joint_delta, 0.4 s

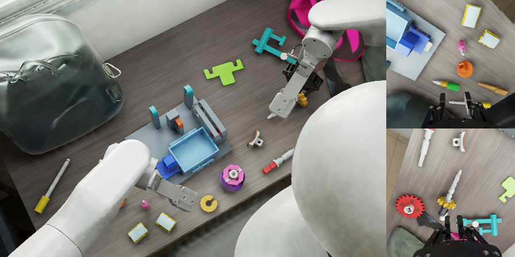R joints 92 64 -117 -117 0 23 64, 315 -247 184, 0 0 -100, 88 48 0, 11. L joints -69 57 99 -119 28 17 -71, 327 204 157, 17 6 -98, -62 78 -6, 32. Camera 52 198 1220, 27 -16 -95, -51 -86 0

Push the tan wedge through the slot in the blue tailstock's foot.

R500500500500500500500501 L482567507513445524528499
